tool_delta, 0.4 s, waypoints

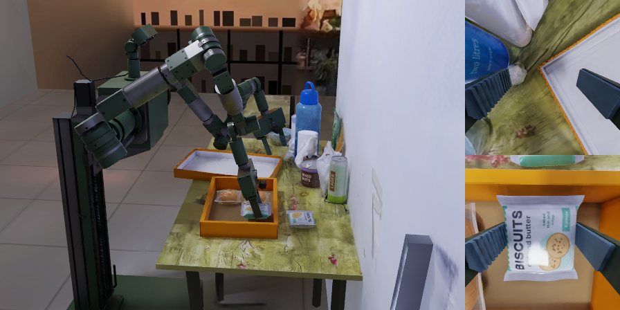R 84 785 1635, 31 95 -3, -6 -1 -100, 80. L 184 755 2158, 32 94 -7, -72 20 -66, 86. Camera 835, 0 34 94, 100 0 0

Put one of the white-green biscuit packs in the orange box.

R496500514500500500506 L500500500500500500500
